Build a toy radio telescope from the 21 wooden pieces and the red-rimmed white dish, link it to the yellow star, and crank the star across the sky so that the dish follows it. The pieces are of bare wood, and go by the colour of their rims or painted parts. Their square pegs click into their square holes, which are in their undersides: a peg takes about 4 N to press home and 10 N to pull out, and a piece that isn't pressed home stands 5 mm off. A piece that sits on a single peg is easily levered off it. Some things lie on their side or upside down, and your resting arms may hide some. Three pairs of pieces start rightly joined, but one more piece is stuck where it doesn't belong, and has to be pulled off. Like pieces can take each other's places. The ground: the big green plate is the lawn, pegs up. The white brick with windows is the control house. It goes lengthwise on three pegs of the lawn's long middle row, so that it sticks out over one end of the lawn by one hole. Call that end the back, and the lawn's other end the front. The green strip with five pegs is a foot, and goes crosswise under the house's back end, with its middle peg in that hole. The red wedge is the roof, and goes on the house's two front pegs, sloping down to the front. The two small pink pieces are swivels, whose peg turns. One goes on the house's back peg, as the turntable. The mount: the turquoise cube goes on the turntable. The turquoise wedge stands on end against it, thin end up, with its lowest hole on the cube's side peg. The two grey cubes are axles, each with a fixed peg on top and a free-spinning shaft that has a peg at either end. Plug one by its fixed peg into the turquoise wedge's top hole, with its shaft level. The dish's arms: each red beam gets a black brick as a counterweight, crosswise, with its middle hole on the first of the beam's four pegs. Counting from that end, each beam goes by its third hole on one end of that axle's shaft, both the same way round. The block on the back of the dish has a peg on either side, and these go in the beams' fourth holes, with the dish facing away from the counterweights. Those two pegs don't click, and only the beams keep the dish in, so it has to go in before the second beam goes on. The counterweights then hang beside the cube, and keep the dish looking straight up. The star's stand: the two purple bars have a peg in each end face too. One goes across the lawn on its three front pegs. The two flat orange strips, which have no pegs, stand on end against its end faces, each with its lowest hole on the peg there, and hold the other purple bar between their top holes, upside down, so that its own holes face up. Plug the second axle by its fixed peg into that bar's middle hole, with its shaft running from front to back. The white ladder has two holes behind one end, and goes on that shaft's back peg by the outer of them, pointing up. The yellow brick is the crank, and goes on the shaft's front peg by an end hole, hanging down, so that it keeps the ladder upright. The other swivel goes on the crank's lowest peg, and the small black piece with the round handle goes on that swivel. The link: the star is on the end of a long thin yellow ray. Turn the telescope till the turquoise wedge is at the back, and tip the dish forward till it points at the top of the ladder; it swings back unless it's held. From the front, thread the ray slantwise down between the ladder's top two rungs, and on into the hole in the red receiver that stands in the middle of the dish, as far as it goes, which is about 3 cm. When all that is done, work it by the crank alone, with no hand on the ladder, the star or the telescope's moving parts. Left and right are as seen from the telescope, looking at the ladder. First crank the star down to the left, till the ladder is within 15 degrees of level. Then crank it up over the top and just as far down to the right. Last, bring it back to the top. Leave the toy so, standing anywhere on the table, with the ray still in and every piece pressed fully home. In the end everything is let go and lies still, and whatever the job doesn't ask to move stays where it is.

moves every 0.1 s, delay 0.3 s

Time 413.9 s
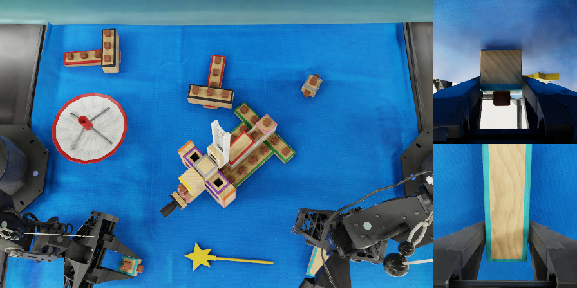C572 R545688263501600501408500538031 L453691251569569479529501596031

R457455499499510517490 L503474500500500499490
R454449501498512519490 L518466503502497493490
R454447502498512519490 L532460506504495487490
R457444503497512519490 L541458511506493483490
R458442504497512520490 L544456514507492481490
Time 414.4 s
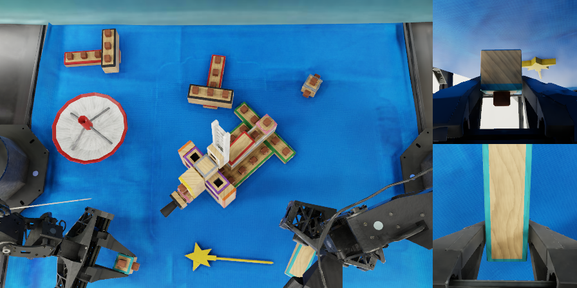C572 R530671263481598503417482552031 L454682252572567482529495596031

R461440505497513520490 L543456516508492480490
R463438507496513520490 L542454516509492479490
R466436508496513520490 L539453516509492479490
R468434509495513521490 L537453516510492479490
R472433510495512520490 L534453516510492480490
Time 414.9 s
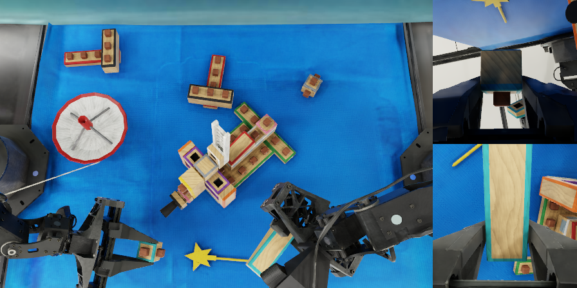C572 R517652264461592505433467566031 L469666259587549496516480597031

R475431511494512520490 L532452516510492480490
R478432513494512520490 L529450516510491480490
R481434513494512520490 L527449517510491479490
R486446510495509516490 L523450515509492480490
R490457508496506512490 L520453514509492482490
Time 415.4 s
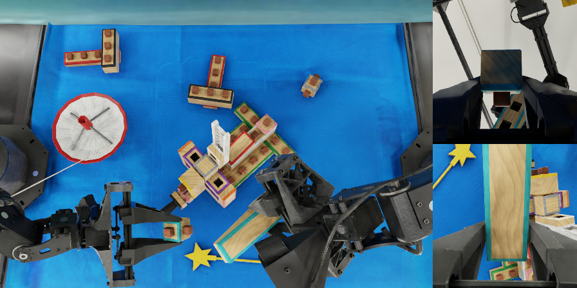C572 R507627269439579510458458580031 L483646267597518514493464593031

R493468507497504509490 L515462511507493486490
R494476505498503507490 L514467507506495489490
R495480504499502506490 L513470505505496491490
R496483503499501505490 L513472504504497492490
R496484502499501504490 L511477503504497493490
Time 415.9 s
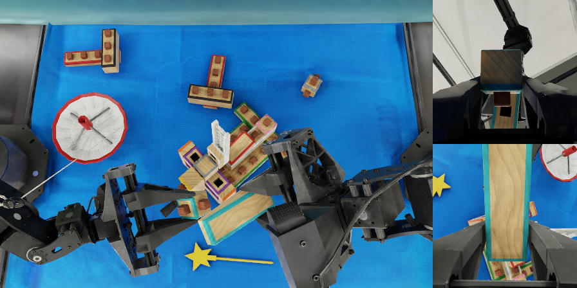C572 R504618271432573512468457584031 L489631272597497525476459588031

R496483502499501505490 L509481502503498495490
R496484502499501504490 L509484500502499496490
R497488502499501503490 L510485499502499497490
R498493502 L510486498
R499497501 L510487498
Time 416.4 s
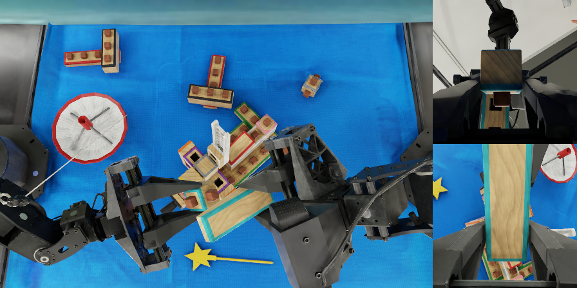C572 R504615271431571512470457585031 L491626273596491527471458586030

L510487499
L510488500
L508489500
L506491499
L504492500
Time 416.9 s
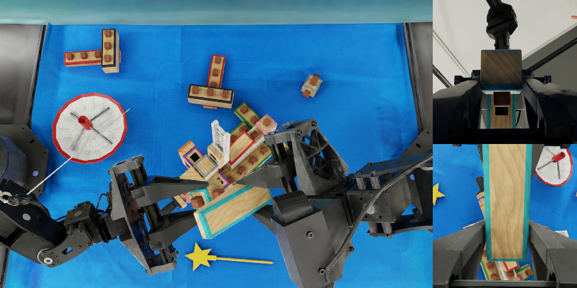C572 R503613271430570512471457585031 L493623273596490527471458586030

L504492500
L504492500
L504492500
L504494499
L502497500
L501498500
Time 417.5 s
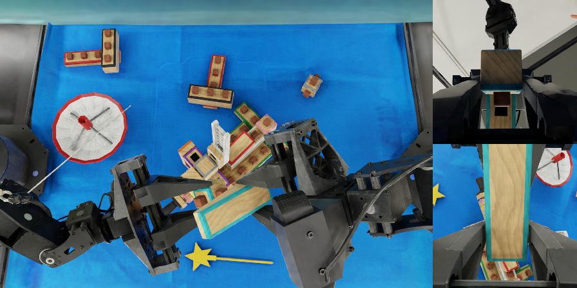C572 R503613271430570512471457585031 L494621273595489528470458586030

hold
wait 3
L503499499
L506499499
L508499499500500501490
L506500499
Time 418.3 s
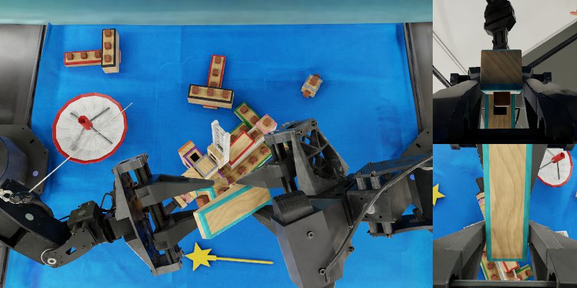C572 R503613271430570512471457585031 L495620273595488528470457585030

L504499499
L504498499
L503498500
L503499501
L502500501
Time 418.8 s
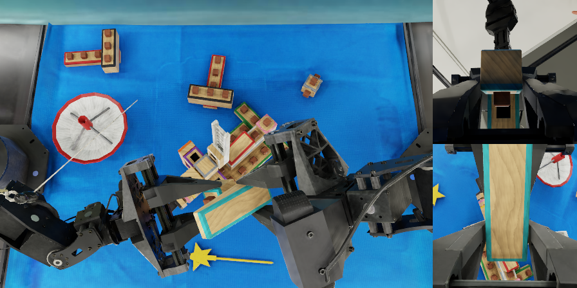C572 R503613271430570512471457585031 L498619272595488527470457585030

L501501501
hold
hold
hold
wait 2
L500499499
